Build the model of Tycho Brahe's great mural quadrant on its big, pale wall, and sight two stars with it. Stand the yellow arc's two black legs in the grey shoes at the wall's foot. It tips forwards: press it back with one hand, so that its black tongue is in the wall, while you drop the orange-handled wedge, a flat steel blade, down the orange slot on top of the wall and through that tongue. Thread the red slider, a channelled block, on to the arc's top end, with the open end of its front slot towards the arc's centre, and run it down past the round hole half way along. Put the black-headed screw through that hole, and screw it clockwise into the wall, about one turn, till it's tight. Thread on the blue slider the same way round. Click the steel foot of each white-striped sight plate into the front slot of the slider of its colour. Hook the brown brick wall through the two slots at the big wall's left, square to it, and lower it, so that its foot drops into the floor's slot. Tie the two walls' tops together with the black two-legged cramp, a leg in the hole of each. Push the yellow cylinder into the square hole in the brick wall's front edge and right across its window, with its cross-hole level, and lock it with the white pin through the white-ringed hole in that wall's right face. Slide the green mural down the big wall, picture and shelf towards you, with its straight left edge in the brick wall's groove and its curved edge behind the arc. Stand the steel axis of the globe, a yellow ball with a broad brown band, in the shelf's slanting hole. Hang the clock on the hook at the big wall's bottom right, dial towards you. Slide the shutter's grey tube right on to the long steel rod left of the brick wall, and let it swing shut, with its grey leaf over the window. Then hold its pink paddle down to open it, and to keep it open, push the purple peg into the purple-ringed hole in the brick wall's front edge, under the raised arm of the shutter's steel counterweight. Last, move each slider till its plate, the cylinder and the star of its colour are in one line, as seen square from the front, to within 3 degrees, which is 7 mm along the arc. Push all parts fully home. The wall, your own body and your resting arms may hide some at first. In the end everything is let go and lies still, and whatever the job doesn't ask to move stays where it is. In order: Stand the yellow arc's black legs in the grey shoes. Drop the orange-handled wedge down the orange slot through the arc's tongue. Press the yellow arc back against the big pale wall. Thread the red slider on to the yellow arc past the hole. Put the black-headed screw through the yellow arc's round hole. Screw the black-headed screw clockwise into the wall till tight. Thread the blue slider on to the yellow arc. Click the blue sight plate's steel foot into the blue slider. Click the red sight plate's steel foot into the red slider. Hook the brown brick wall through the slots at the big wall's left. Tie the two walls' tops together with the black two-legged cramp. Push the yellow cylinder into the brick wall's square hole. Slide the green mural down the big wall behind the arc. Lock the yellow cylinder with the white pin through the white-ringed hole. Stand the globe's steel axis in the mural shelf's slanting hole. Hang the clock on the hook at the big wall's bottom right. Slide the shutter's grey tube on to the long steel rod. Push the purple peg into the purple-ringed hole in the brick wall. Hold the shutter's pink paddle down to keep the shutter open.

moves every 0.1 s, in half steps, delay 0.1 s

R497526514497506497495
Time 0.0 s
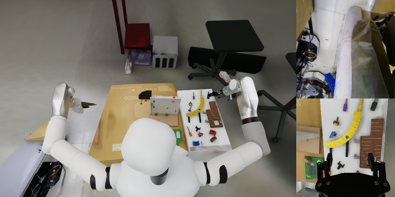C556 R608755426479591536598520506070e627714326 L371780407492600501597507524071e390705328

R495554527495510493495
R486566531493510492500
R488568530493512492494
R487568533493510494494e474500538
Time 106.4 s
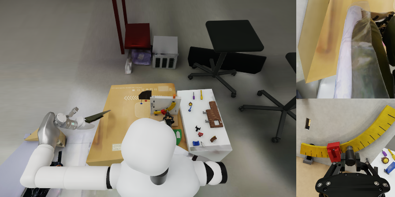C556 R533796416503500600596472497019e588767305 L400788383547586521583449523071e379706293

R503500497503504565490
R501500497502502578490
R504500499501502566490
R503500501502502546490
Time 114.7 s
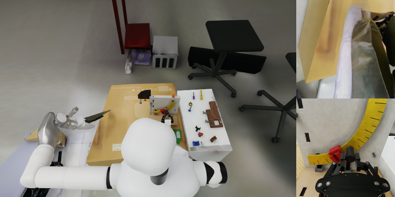C556 R532796417502500600598520498020e582770297 L400788383547586521583449523071e379706293

R511502494502506585490
R506502498502504551490
R506502498503502570490
R506502498503502599490
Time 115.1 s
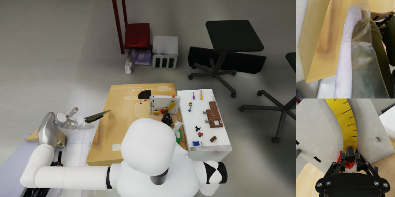C556 R532796417503500600571571498020e573772288 L400788383547586521583449523071e379706293

R505502496503502610490
R505502496505502609490
R505502496502504580490e494500496
R504502499501502549490e509500507
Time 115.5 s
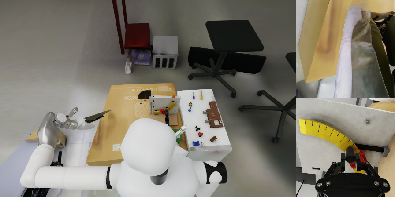C556 R533795418504500600505600500019e567772285 L400788383547586521583449523071e379706293

R502502499504500567490
R504502499505500599490
R504500499502502563519
R503500497499502515519e505500502
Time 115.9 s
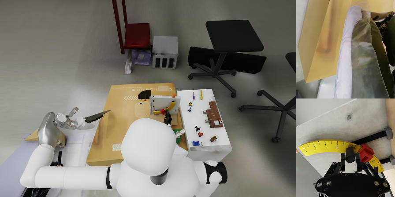C556 R533795418504500600456590502021e567772285 L400788383547586521583449523071e379706293

R501500497498500501517e512500504
R497500499500498500505
hold
hold
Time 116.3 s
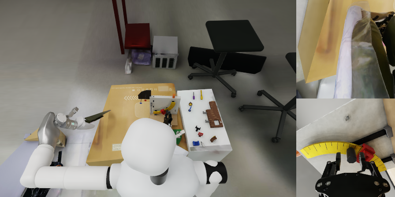C556 R533795418504500600456590502037e567772285 L400788383547586521583449523071e379706293

hold
hold
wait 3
R500500500498500456500
R500500500497500412500
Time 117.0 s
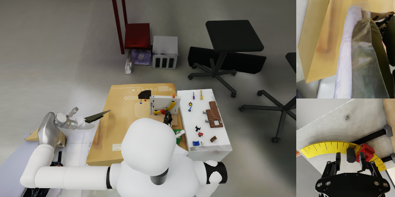C556 R533796417504501600468595500037e568772285 L400788383547586521583449523071e379706293

R503496501498500396500
R501494502498500396500
R500492500498498398500
R498490501498498398500
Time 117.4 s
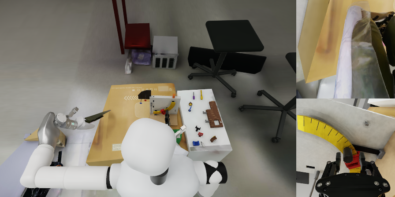C556 R533797417504501600544590497037e574772289 L400788383547586521583449523071e379706293

R501492502498500398500
R497490503498498398500
R496492501498498398500
R496492501498498398500
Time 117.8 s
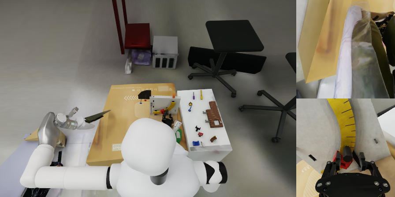C556 R533796417505501600594534495037e582770297 L400788383547586521583449523071e379706293

R496494501498496396500
R496494501498496396500
R497494503498496396500
R495490504498496396500e530458591
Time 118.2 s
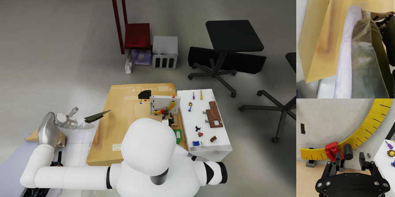C556 R533797417505502600592462496037e589765311 L400788383547586521583449523071e379706293

R499490503499498389500
R506492500499500372500e514478537
R513486501500502353500e513480529
R521484499504504338500
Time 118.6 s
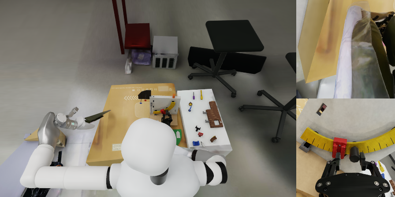C556 R531798418500505600560420503040e593760321 L400788383547586521583449523071e379706293

R522480496506506333500e511474541
R519476493508504343500e507468548
R507476497508502407500
R496480508507500472500
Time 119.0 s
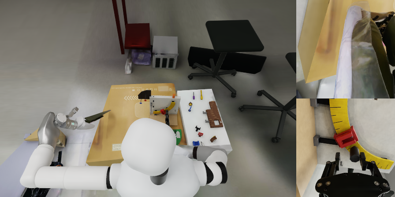C556 R534796418505501600474404502039e594756326 L400788383547586521583449523071e379706293

R493496503501498497461
R492498501500498500461e496494512
R496498500500500500474e496494512
R496498500501500502481
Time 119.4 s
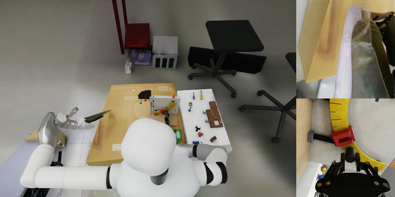C556 R533796418505500600472404502020e594755328 L400788383547586521583449523071e379706293

R496498500501500502481
R496498500500500500481
R496498500
R496498500
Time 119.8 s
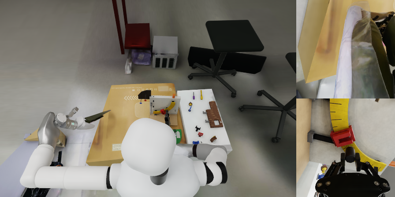C556 R533796418505500600472404502020e594755329 L400788383547586521583449523071e379706293

R496498500
R496498500
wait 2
R498500501502498533490
R498500501504498567490
R499500498505500575490
R499500498502500574490
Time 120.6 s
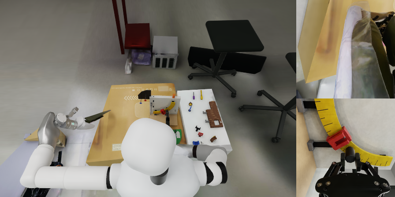C556 R533796418504500600511401500020e594756327 L400788383547586521583449523071e379706293

R498500501503500559490
R498500501502500544490
R498500501502500557490
R498500501503500571490
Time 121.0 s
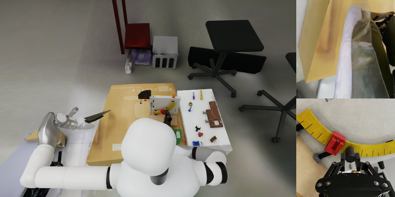C556 R533796418504501600552415498020e593759323 L400788383547586521583449523071e379706293

R498500501504500573490
R497498499504500573490e482540428
R499498498504502580490e468552397
R501500497504502590490e453552385
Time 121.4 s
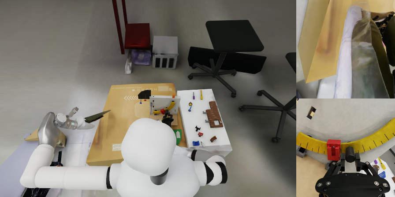C556 R533797419504501600585448497020e589763314 L400788383547586521583449523071e379706293

R502498495504502597490e444546391
R504498494504504597490e443534406
R505498496503504570490
R504498499502502546490
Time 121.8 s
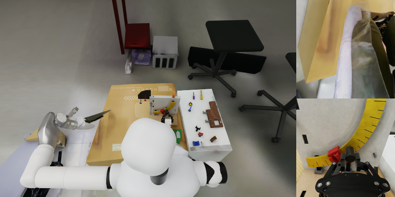C556 R532797419503501600600506497020e581770299 L400788383547586521583449523071e379706293

R504498499503502554490
R503498497503502571490
R503498497503502578490
R505498496503502576490
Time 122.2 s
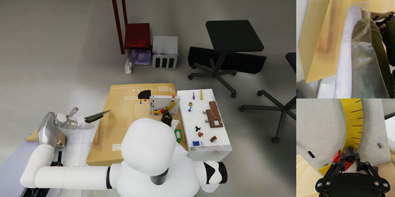C556 R532796419503501600585552497020e575771292 L400788383547586521583449523071e379706293

R505498496503504576490
R505498496503504576490
R503500497503502576490
R506500498503502576490e490500491
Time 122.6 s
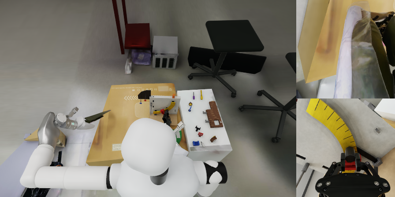C556 R532796419503501600544590498020e570772288 L400788383547586521583449523071e379706293

R506500500503502561490e500500500
R504502500503502544490
R504502500503500552490
R504502500503500570490
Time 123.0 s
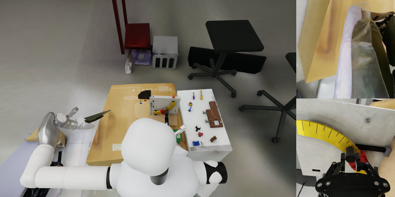C556 R532796419503500600502600500020e568772287 L400788383547586521583449523071e379706293

R504502500503502576490
R504502499501502577490e503500501
R504504499501502542519e513500506
R504504499500500506519
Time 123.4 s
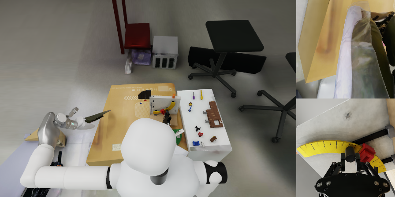C556 R532795419504500600455589502021e566772287 L400788383547586521583449523071e379706293

R504504500499500498516
R502504499
hold
hold
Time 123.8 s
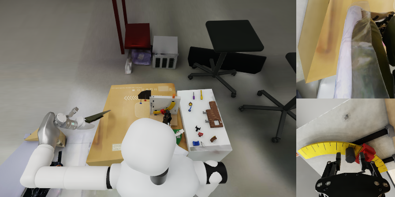C556 R532795419504500600456590502037e568772285 L400788383547586521583449523071e379706293

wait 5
R501500474
R500500449
R502502444495492498500
R506498453491486493500e561488464
R521488464489480487500e588480472
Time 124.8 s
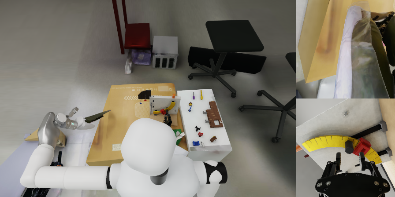C556 R533795410500503600458591497037e575770279 L400788383547586521583449523071e379706293

R524484467483472483500
R530482472483470483500
R532478477485472484500
R531480480485472482500
